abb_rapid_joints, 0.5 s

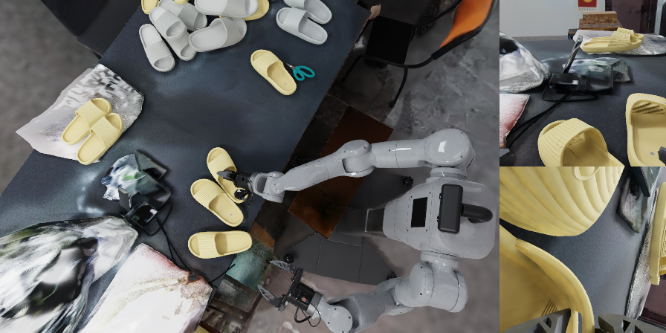R joints -40 -94 45 -45 -63 36 25, 714 -40 69, 89 -10 -44, 45 7 89, 18. L joints 95 -76 -120 -128 -4 48 -45, 461 291 225, 92 -29 -26, -30 -95 -2, 79. Camera 548 165 1355, 4 -19 -98, -98 -21 0
T_ROB_R: MoveAbsJ [-40.2,-93.6,44.6,-45.3,-62.6,35.8,25.1], vmax, fine, tool0;
T_ROB_R: g_MoveTo 17.6;
T_ROB_L: MoveAbsJ [95.4,-76.2,-119.7,-127.8,-4.0,48.1,-45.2], vmax, fine, tool0;
T_ROB_L: g_MoveTo 78.8;

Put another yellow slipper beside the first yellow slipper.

T_ROB_R: MoveAbsJ [-39.6,-92.7,44.1,-47.8,-63.2,36.5,27.8], vmax, fine, tool0;
T_ROB_R: g_MoveTo 0.0;
